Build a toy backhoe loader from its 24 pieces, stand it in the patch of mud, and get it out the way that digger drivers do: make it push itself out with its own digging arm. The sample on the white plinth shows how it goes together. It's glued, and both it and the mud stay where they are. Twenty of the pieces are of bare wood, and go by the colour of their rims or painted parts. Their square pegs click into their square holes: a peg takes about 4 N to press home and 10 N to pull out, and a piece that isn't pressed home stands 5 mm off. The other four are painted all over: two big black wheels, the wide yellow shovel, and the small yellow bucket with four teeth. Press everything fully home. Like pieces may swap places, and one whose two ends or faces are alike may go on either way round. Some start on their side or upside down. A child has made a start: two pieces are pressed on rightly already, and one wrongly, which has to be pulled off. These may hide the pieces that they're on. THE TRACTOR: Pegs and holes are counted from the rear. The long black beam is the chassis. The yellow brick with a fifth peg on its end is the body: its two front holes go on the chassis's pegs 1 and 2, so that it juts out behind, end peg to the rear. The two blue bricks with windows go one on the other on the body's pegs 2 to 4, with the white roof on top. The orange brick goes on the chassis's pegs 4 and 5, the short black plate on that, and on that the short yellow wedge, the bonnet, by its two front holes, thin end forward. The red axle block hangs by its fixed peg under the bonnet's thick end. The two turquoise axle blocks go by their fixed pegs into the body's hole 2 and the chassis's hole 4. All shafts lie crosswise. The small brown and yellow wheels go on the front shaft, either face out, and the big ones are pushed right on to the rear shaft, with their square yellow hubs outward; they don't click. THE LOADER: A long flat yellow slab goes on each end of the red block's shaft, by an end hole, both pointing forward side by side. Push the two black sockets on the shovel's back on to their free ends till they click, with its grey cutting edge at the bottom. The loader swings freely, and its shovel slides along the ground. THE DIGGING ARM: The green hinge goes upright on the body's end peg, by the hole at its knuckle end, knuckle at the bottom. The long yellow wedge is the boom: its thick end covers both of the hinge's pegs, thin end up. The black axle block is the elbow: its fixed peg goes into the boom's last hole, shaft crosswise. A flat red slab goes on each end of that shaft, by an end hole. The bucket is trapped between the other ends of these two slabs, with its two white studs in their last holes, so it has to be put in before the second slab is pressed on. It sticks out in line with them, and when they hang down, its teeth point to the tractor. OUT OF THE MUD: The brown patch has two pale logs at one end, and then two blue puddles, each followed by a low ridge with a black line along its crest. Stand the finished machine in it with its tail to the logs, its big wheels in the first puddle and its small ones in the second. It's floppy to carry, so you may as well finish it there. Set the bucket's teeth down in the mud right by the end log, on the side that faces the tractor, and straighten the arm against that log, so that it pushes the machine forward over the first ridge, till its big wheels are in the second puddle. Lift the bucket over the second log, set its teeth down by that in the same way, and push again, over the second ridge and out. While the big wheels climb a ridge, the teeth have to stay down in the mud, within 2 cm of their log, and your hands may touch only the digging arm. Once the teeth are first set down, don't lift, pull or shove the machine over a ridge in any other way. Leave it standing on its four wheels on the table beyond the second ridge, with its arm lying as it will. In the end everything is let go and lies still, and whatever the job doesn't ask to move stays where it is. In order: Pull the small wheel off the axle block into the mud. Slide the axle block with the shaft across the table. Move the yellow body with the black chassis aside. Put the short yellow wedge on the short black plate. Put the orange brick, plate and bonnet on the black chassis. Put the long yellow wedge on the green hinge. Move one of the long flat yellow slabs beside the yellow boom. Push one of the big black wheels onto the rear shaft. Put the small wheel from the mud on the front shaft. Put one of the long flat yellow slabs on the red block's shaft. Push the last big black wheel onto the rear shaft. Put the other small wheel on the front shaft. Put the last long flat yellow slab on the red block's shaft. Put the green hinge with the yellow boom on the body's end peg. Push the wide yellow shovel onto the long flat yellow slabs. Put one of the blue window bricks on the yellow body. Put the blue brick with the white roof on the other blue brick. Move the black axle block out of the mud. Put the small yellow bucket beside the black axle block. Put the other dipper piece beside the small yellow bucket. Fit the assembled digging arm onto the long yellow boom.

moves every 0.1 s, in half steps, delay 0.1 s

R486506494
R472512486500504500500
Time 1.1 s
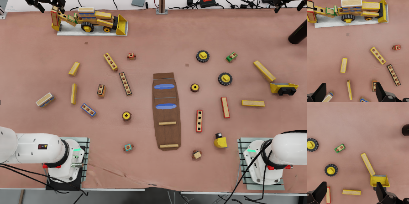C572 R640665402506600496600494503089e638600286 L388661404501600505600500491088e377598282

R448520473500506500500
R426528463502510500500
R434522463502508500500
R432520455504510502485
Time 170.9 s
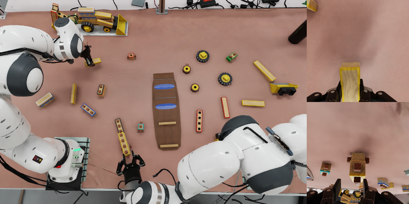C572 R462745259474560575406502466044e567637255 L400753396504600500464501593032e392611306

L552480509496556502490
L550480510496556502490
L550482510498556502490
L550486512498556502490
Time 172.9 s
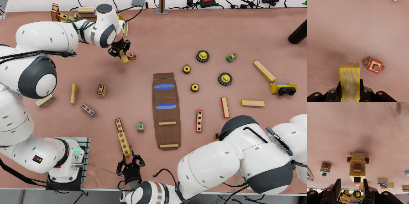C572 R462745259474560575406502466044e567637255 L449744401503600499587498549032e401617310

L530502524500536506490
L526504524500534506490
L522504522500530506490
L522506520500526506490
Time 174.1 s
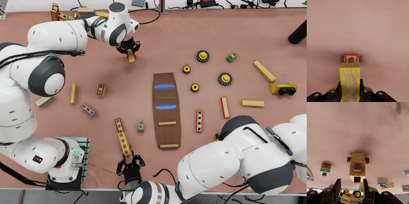C572 R462745259474560575406502466044e567637255 L460745403502600499598498517032e404622314

L494512514
L496508516
L496506516
L496504516
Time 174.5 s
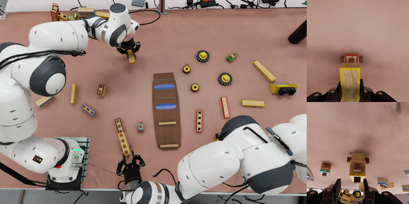C572 R462745259474560575406502466044e567637255 L460746403502600499598498517032e404622314

L496506512
L496504508
L498502504
L498500500
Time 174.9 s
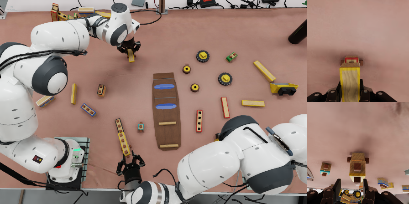C572 R462745259474560575406502466044e567637255 L460747405500600499599500515032e405624315

hold
L498498498
L498498498
hold
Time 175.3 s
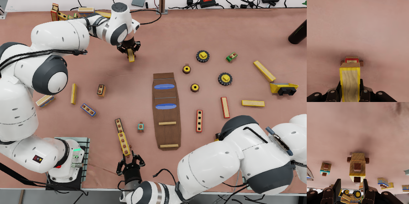C572 R462745259474560575406502466044e567637255 L460747406500600499599500516032e405624316

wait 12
L498506496
L498516496500502500490
L498522496
L498526496
L500530500500504498490
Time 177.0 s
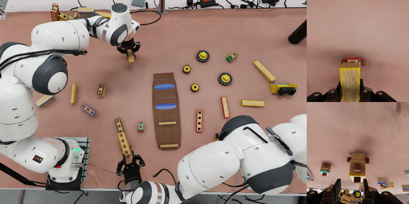C572 R462745259474560575406502466044e567637255 L459748405499600498599501516032e405624316

L502528504
L504528508
L506530510
L506528510504504498490
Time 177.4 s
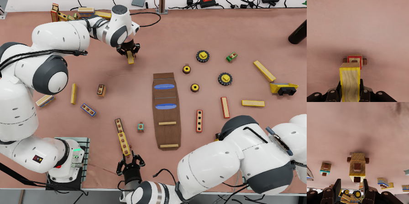C572 R462745259474560575406502466044e567637255 L458750403499600497599502516032e405625316

L506526510504504498490
L508522510504504496490
L508518510
L508516510
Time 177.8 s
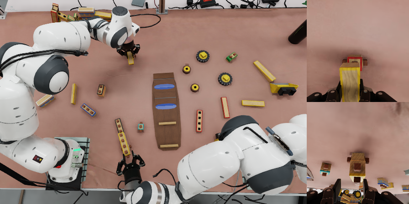C572 R462745259474560575406502466044e567637255 L458751404499600498599502516032e405625317

L506516510
L506516508
L506514508
L504510504
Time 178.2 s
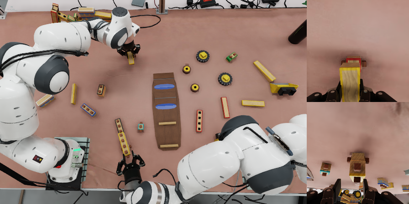C572 R462745259474560575406502466044e567637255 L459752404500600499599501516032e405626317

L502504504
hold
L502496502
L502496500
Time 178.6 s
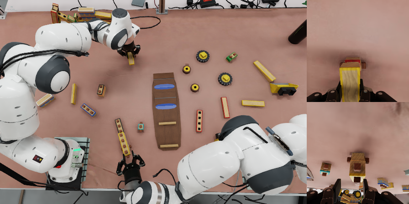C572 R462745259474560575406502466044e567637255 L459754405500600499599500514032e405626318

L504496500
L504496500
L502496500
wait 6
L500500498
L500502498
hold
L500504498
L500504498
L500506498
L500506498
L500508498
L500510498
L500510498
L500512498
L500512498
L500514498
L500514498
L500514500
L500514500
L500514500
L500514500
L500514500
L500514500
L500514500
L500514500
L500514500
L500514500
L500508500
L500504500
L500488500
L500472500
L502462502500498502490
L502452502
L500450500
